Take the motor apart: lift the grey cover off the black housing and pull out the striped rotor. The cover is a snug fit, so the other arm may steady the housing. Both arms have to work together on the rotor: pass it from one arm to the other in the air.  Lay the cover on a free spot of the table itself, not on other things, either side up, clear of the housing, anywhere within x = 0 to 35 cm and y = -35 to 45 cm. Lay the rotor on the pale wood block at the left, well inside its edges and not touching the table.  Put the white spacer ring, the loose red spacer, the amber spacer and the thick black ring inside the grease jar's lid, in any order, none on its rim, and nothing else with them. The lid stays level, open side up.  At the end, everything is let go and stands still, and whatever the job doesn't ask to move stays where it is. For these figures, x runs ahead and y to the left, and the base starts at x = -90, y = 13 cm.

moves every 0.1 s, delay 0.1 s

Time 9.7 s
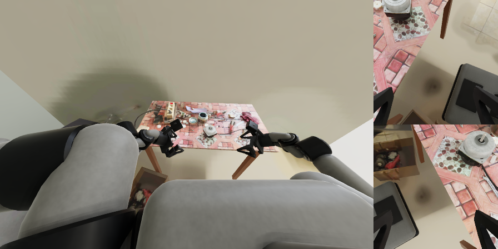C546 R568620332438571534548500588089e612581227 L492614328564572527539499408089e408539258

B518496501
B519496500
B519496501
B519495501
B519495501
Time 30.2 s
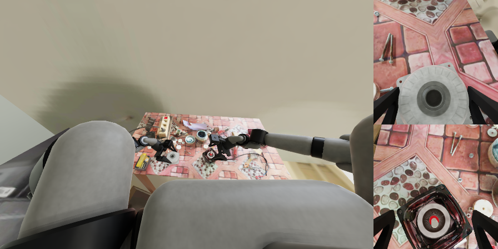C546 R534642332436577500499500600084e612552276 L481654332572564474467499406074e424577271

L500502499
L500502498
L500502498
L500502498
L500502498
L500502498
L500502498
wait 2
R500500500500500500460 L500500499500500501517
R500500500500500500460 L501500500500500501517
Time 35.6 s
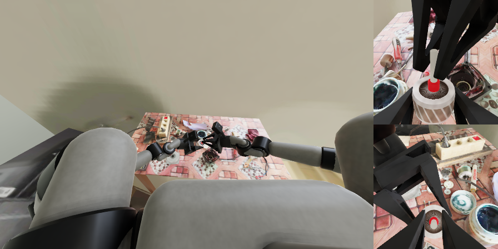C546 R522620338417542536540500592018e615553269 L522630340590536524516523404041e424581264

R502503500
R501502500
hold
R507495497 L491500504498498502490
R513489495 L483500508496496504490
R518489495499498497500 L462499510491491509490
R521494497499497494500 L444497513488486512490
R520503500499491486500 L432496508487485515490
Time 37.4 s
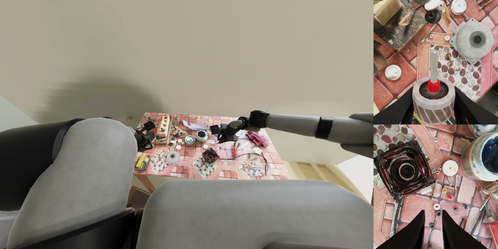C546 R548634345474597502481493598019e609542282 L443631337529593522573493432041e408537261

R510516506499485476500 L434501501486485513490
R509524506499491485500 L439505502486485512490
R508533506500497495500e492523506 L440508504486485513490
R507533501e497523501 L455514505490488509490
R504528495 L470519506493492506490
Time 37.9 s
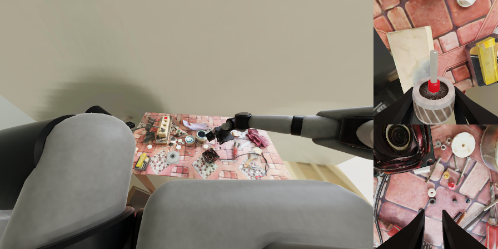C546 R552644348495600499467500594019e602546289 L412635337504600503588498452041e410541265

R500519498 L489519504496496502490
R496514500 L498515503
R497508500 L502507501
R500504499 L499503498
L499501498
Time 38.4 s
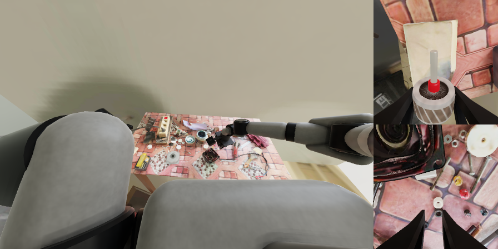C546 R553652347496600497468501595019e601551289 L407641338500600499590500457041e412549269

hold
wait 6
R497504502 L497509497500499500490
R495508503 L494518495500497500490
R494510502 L495525495
R495511499 L499527497
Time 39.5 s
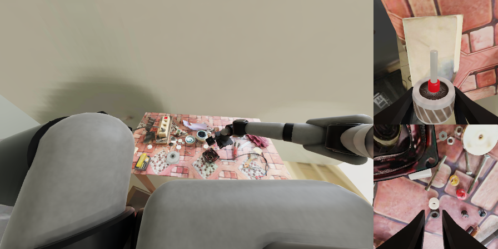C546 R553654349496600498468501595019e600553290 L405647336501600498592498460041e412552269

R498510499 L501518502
R499509499 L500510503
R498505500 L499502505
R498501500 L499501504
L500500503
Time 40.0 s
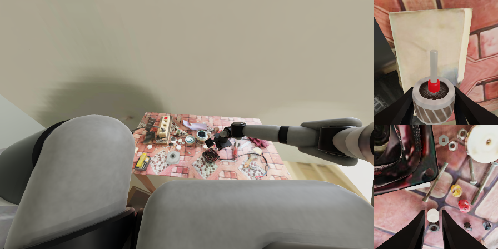C546 R553657348496600498468501595019e598556290 L406653335501600497592498460041e413556270

L500500502
L501500502
L501500502
L501500502
L501500502
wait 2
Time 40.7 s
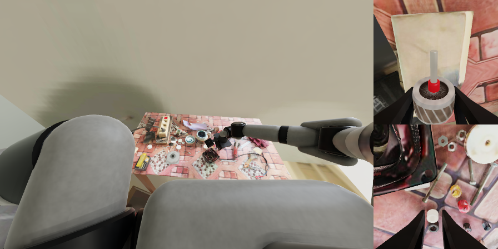C546 R552657349496600498468501595019e598556290 L406653336501600498592499460041e413556270

hold
hold
R500500499500499501489 L500500500501499500520
R500500500500499501489 L500499500501499500520
R501500500500500500495 L499498500500500500519
L501500498499500500505
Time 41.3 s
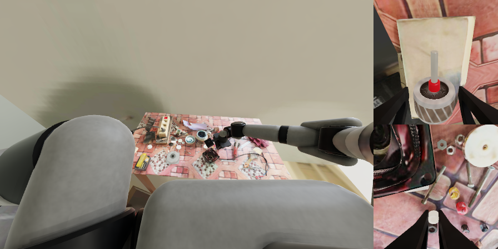C546 R552657349495600498466500594010e598556290 L405652337500600500592500460058e413556270

hold
L499501498
hold
L500494499
L500487499
R500496500 L501471498
R500491500 L499456498
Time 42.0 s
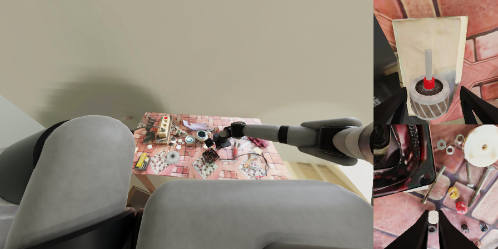C546 R552657349495600498466500594010e598555290 L407650336501600499592498460059e413554269

R499478500501501499500 L500450492
R502466501502502497500 L503453484
R498457500502502495500 L502467484
R493453500501502495500 L498479488
R473466499501501495500 L497490495
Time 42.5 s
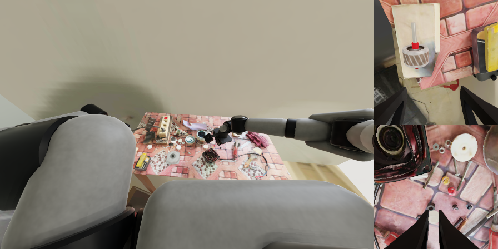C546 R549643349498600500468499595010e599549291 L410631331502600499592498460059e409539264

R460482499502502495500 L499495499
R443496503501501496500
R433499510500500496500
R438498528502501495500
R442498536502501495500
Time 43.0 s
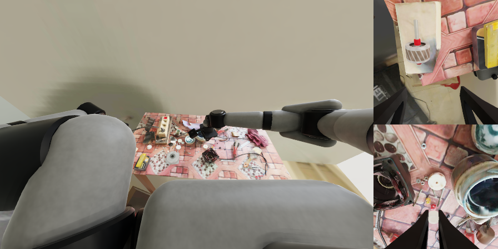C546 R529637352508600502473500596010e585550300 L409629330501600499592499460059e409536263

R452506536502501495500
R459513533502501497500
R473529516
R484540504
R490534498
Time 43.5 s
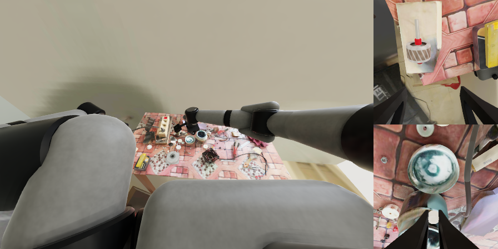C546 R510647367515599504474500597010e559557307 L409629330501600499592499460059e409536263

R497524499
R497516500
R496511502
R494505501
R497502499
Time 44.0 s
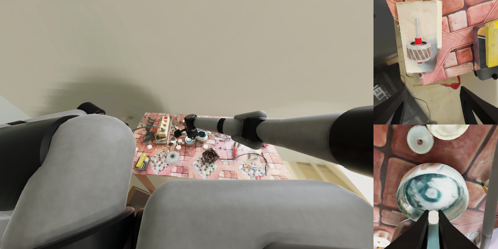C546 R512655367515599503475500597010e554563306 L409629330501600499592499460059e409536263

hold
R499499501
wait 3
R500495501501500500510
R500491501501500500510
R496481499500501501507
R499474499499503501500
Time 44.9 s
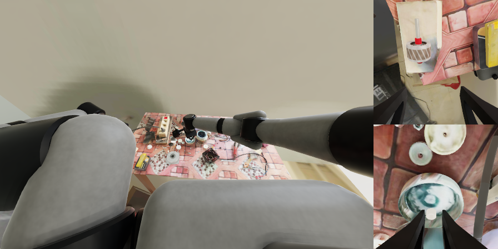C546 R508652367512599505474498597019e556561306 L409629330501600499592499460059e409536263

R505465497499504502500
R508459495499504503500
R527470490499505503500
R545483487499506503500
R564497482498507503500
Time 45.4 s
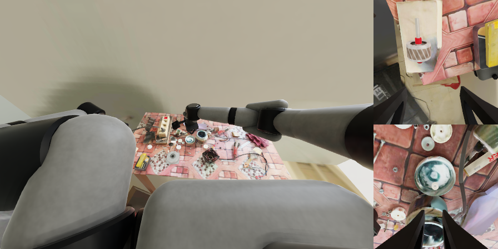C546 R512635364505600503479498598019e570553305 L409629330501600499592499460059e409536263

R571502481498507503500
R571503480498507503500
R567503479498506504500
R559506481499505505500
R556511483499506505500
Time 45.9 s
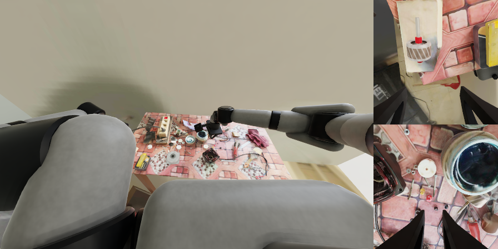C546 R544636354498600502489498599019e595550295 L409629330501600499592499460059e409536263

R538523485498504503500
R522531489
R505529494
R499523497
R497516500
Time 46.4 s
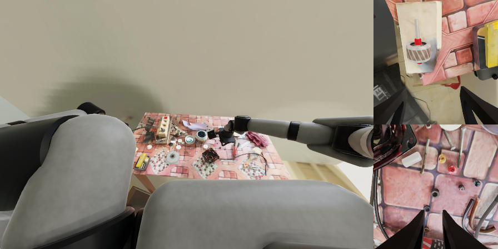C546 R556648349496600499493500600019e602552288 L409629330501600499592499460059e409536263

R497513502
R498508501
R498503500
hold
hold
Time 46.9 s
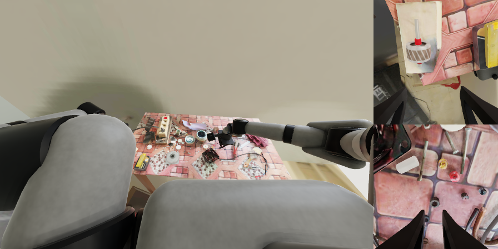C546 R556652350496600500493500600019e601555288 L409629330501600499592499460059e409536263

hold
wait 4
R500505500
R500509500
R499512499
R499512498
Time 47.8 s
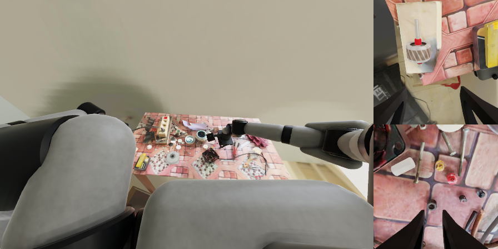C546 R556653350496600500493500600019e600556288 L409629330501600499592499460059e409536263

R499510499
R499508499
R500505499
R500502499
hold
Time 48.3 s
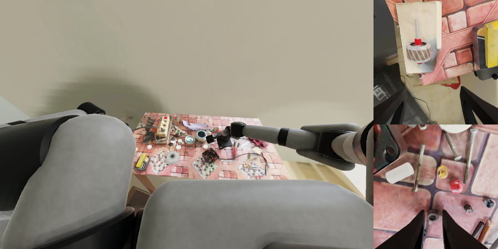C546 R555657350496600500493500600019e599559289 L409629330501600499592499460059e409536263

hold
R500501499499500500489
R500500499499500500489
R500500499499500500494
hold
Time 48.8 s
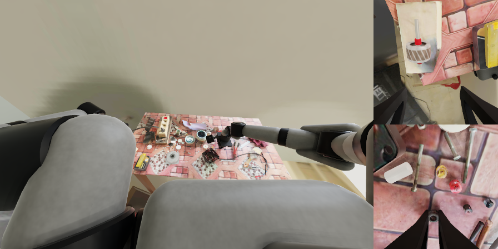C546 R555657350496600500493500600010e599559289 L409629330501600499592499460059e409536263

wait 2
R500496500
R500491500
R500479499
R499468499500498500500
R495464497500497499500
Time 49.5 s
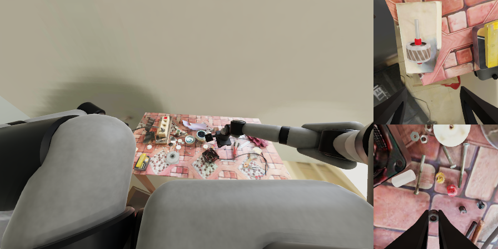C546 R552652351494600500491499600010e599557289 L409629330501600499592499460059e409536263

R488467491500497499500
R465480483499497500500
R452491481499496500500
R440498489499495500500
R432499497499493500500
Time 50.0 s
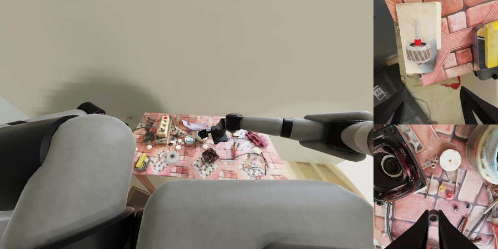C546 R537641346495600499485500599010e595552293 L409629330501600499592499460059e409536263

R438499518500494500500
R446499530500495500500
R454504535500496500500
R456506536500495501500
R468518523499497501500
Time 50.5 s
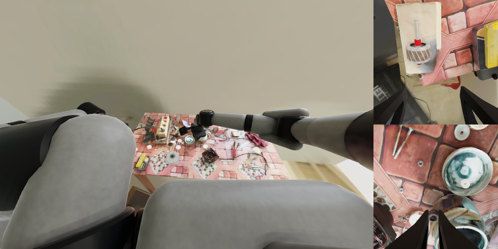C546 R514643359495600499478500597010e576559303 L409629330501600499592499460059e409536263

R480528512
R490530501
R496525497
R499515500
R500512502
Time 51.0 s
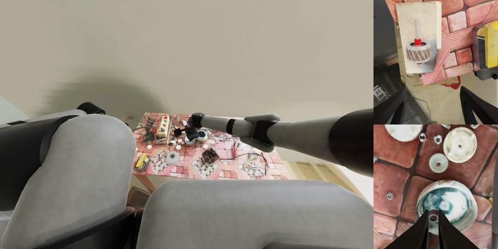C546 R508654363495600497476502597010e563565305 L409629330501600499592499460059e409536263

R496506500
R498503499
hold
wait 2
R500496500501499499506
R500491500501499499506
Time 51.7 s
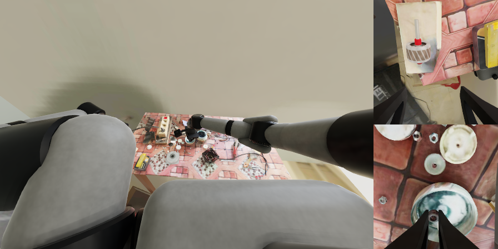C546 R507656363495600497476501597011e563565304 L409629330501600499592499460059e409536263

R502481497500496500505
R505472495500493500500
R522476481500489499500
R533483467500485498500
R548494460500482498500
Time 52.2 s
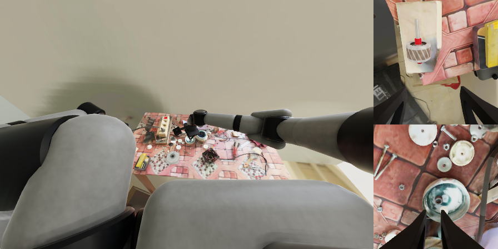C546 R507645359493600499462498593015e572559304 L409629330501600499592499460059e409536263

R559500461500482498500
R566502481500483498500
R566500501500484498500
R556501517502488498500
R546502521502491499500
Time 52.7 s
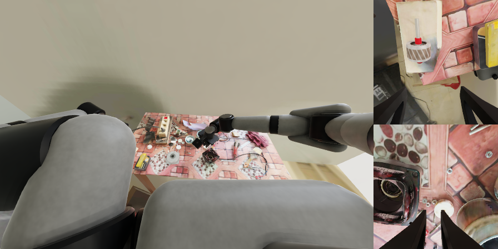C546 R536646348496600496433500574015e593550296 L409629330501600499592499460059e409536263

R525509513501496500500
R510514505
R502516500
R497515497
R497507500
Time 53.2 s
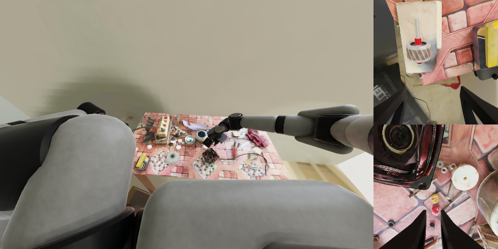C546 R544650351497600497430500572015e594550295 L409629330501600499592499460059e409536263

R499502501
hold
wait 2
R499504501
R499508500499500499500
R498511499
